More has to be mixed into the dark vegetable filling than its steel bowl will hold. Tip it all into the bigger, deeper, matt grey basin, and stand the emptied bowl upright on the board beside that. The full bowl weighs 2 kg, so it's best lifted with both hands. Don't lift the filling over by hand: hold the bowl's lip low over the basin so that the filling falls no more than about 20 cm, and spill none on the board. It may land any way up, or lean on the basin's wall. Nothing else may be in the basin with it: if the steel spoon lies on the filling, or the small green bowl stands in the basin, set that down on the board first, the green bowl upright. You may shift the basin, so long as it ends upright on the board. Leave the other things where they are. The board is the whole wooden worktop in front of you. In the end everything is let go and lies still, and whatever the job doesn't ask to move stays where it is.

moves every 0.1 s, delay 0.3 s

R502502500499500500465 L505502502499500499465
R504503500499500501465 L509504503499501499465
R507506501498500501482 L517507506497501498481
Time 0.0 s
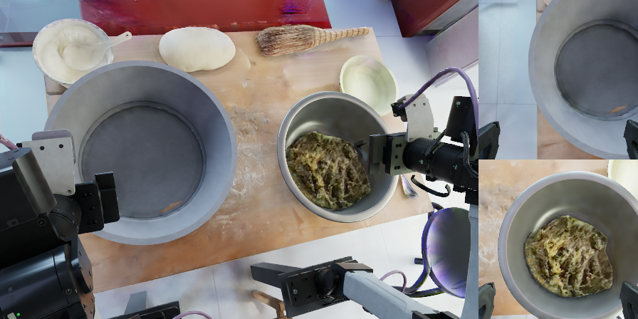C570 R605640300493589544598499518090 L465635273490587549598501519090

R508508501497500502500 L523511508496501497500
R509511502496499503500 L530515510494501496500
R510514502495499504500 L533518511493500495500
R513516502494499505500 L535519511493500495500
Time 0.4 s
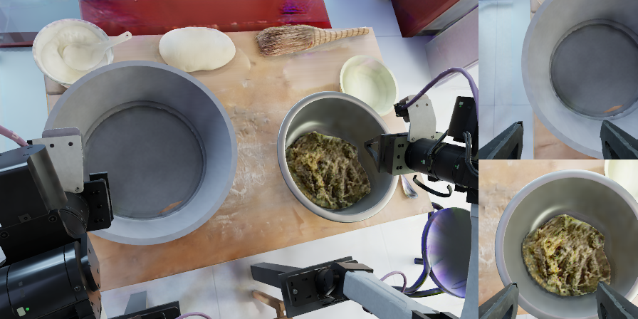C570 R607641300494590544599499516056 L469636274493587549599500516055

R514517502494499505500 L534519511493499495500
R514517502494498505500 L534518511493498495500
R514518501494498506500 L534518512493498496500
R514518501494497506500 L535518512493498496500
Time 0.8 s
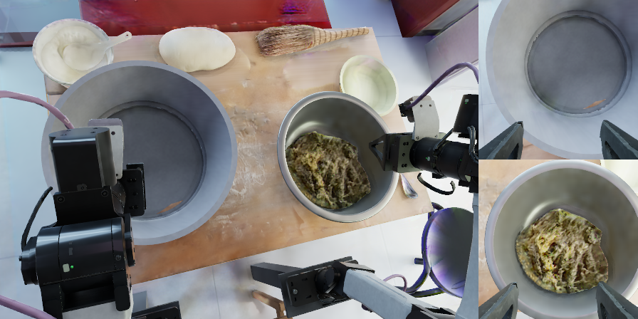C570 R613645301493592540599502513056 L481641279499590544599496510055

R514518501494498506500 L534517513493499496500
R513518501494497506500 L534515513494499496500
R513518501493498507500 L534513514494499496500
R513518501493498507500 L536510515495499495500
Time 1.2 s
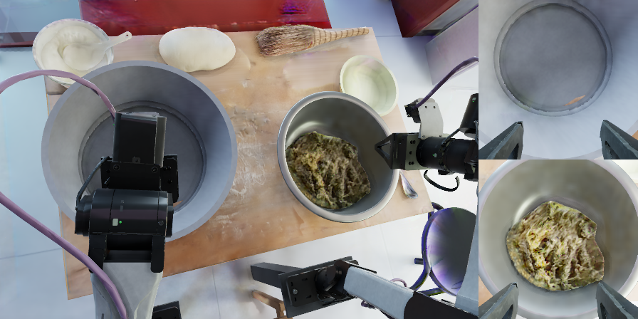C570 R620650301490594534599506511056 L494647283505593536599492507055

R514518501493498507500 L537510515496499495500
R514515502495498506500 L538511514495500494500
R514513502495498506500 L539512513495500494500
R515511503496498506500 L540511514494501494500
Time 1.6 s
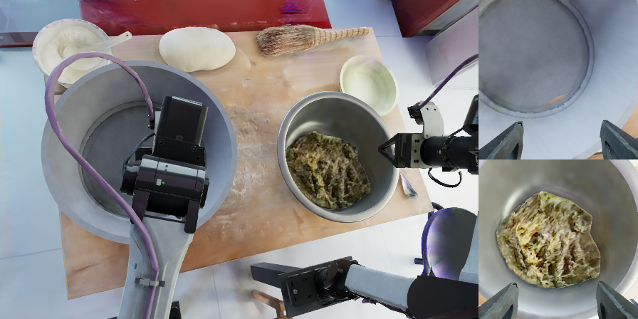C570 R626657302486596526599512509056 L505653288509595529599489506055

R515510504496499506500 L541511514494501494500
R516510504496499506500 L541511513494501494500
R515510504496499506500 L540512512493501494500
R515511504496499506500 L540513511493501494500
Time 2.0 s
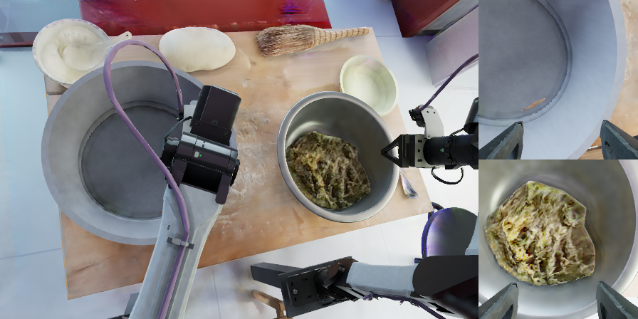C570 R632663302482597519598517506056 L517658293513596524599485504055

R515512503495499507500 L541513511493502493500
R515512503495499507500 L541514509492502494500
R516512503495499507500 L541514509492502494500
R515512502495500507500 L541514509492502494500
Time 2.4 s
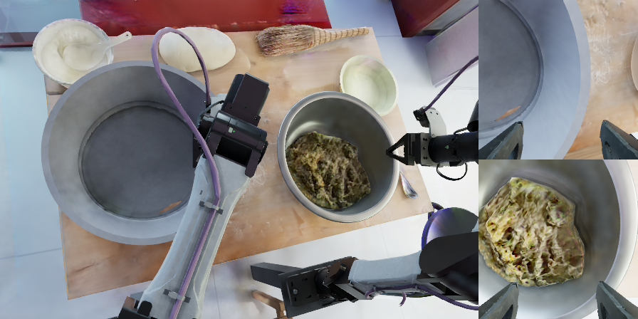C570 R639669303479597514598520504056 L530663298519596519598481502055

R515511502495500507500 L540516508491502494500
R514511501495500507500 L539517507490502494500
R514512501494500507500 L538519505490503495500
R512510500494500507500 L535521502489503496500
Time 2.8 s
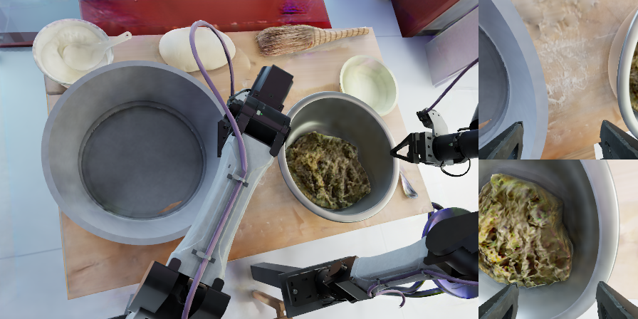C570 R645674304476597509597524501056 L543668304525596514597475499055

R509508499495499506500 L531520500490502496500
R505505497496499505500 L524517498490502497500
R503503496496499505500 L519514496491501497500
R502502497496499504500 L515511496492501498500
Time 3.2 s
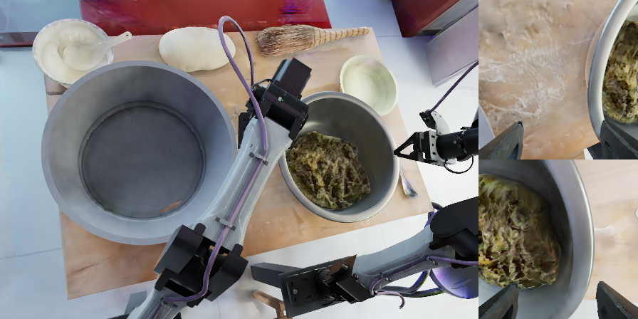C570 R651679306472596504596528498056 L556674309531595508595470497055

R502502497497499504500 L512511494492501499500
R501502496497499504500 L511510493493501499500
R500501496497500504500 L509511492493501500500
R501501497497500504500 L508510492493501500500
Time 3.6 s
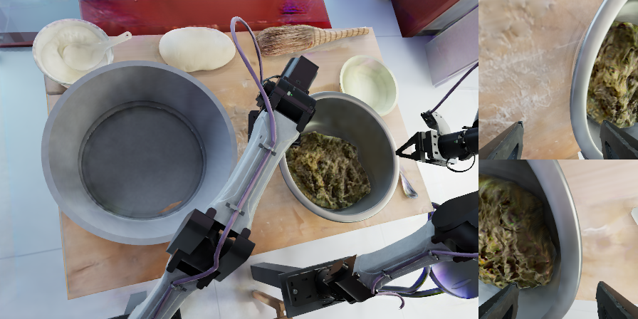C570 R654681306470595502595530497056 L562677312534594504594466497055

R500502497497500504500 L508509494493501500500
R501502497497499504500 L508510494493501500500
R500501497497499503500 L505510492493501500500
R499500497497499503500 L503509489493500501500
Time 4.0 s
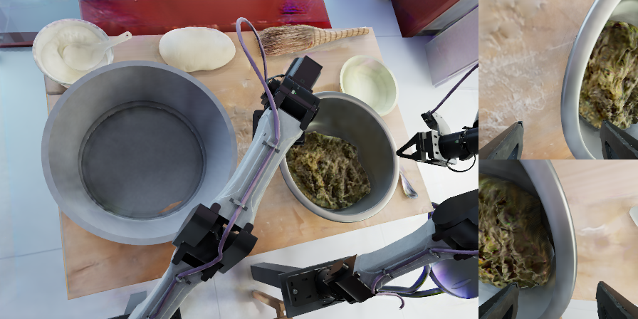C570 R655681306469595501595531497056 L565679313535594503594465497055

R498499496497499503500 L501507489494500501500
R497499496497499503500 L501506490494500501500
R497500496498499503500 L500506491494500501500
R497500496498499503500 L500506491494500501500
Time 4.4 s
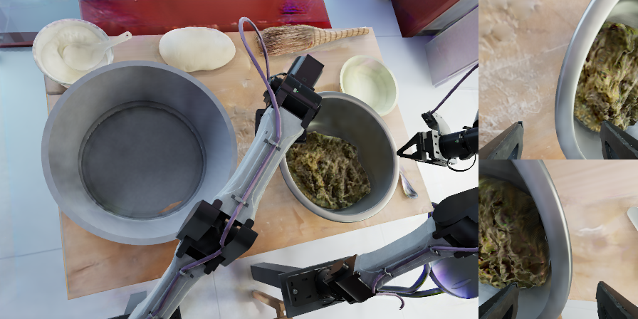C570 R656682306469595501595531496056 L567680313536593502593464497055

R497500497498500503500 L500506492495500501500
R498500498 L500504494497500500500
L500501497
hold
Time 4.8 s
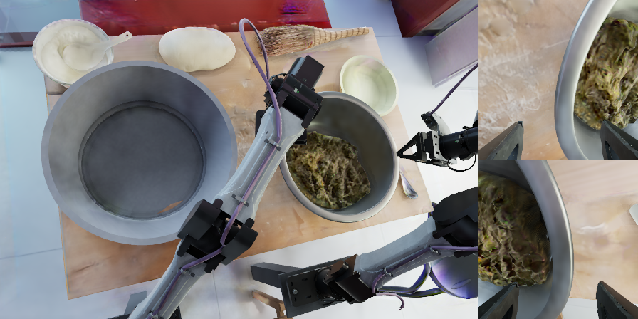C570 R655682306468595499595532497056 L567681312536593499593464498055

L500497501
L500496501
L500496502
L500493502
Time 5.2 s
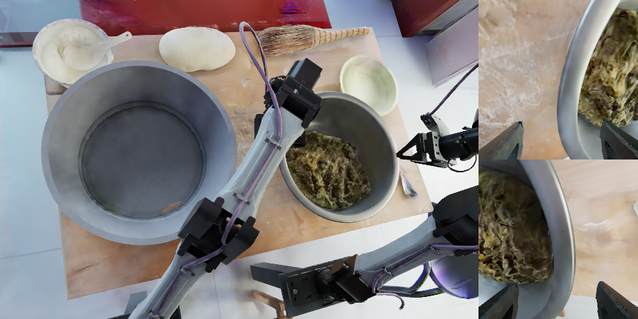C570 R655682305467594498594533496056 L567683310535594496594465499055

L501492502
L500492502
L500492501
L500493500
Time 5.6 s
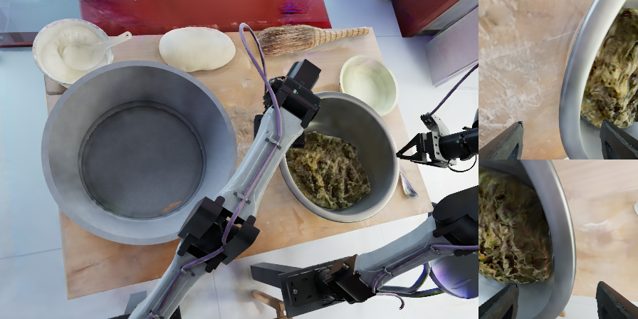C570 R655682305466594498594534496056 L567684310535594495594465499055

L500495500
L499498500
hold
L499503500
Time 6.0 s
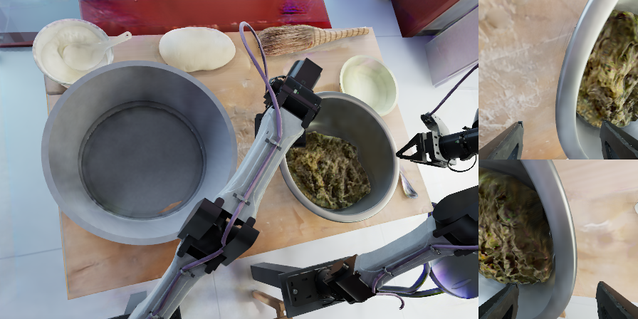C570 R655682305466594498594534496056 L567682311536593497593464498055

L499503500
L500503500
L500503499
L500502499
R499504500 L501507500
R498508500 L502510500
R495516500 L505517500
R491522499 L509520500
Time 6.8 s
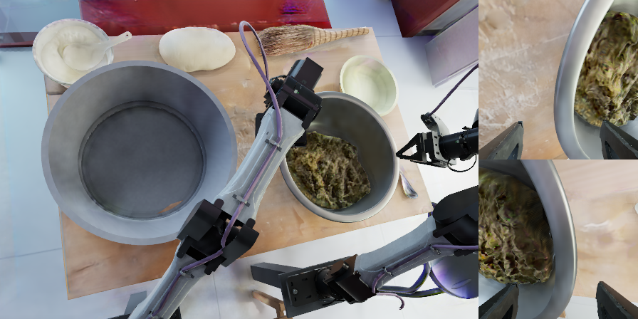C570 R655682305466594498594534496056 L567682311536593497593464498055

R489525500 L513520501
R490523502 L514517503503501498500
R491518505503500497500 L514513505504500498500
R493512506504500497500 L512510506505500498500
